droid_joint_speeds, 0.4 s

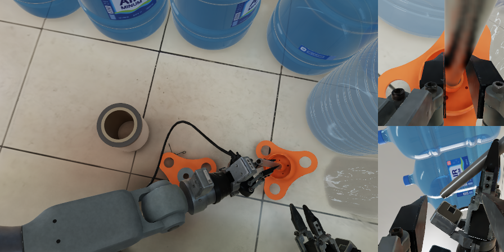R joints -69 46 -19 55 112 -29 -72, 325 -231 188, 68 73 5, -12 17 -98, 45. L joints 57 -76 29 -68 -34 -14 0, 405 -162 131, 65 -70 -30, -62 -72 32, 16. Camera 290 28 772, 18 7 -98, 41 -91 1

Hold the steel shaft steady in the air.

[0.05, -0.03, -0.13, -0.01, 0.08, 0.05, -0.03, 0.56, 0.06, 0.20, -0.20, -0.17, -0.78, 0.15, 0.37, 1.00]
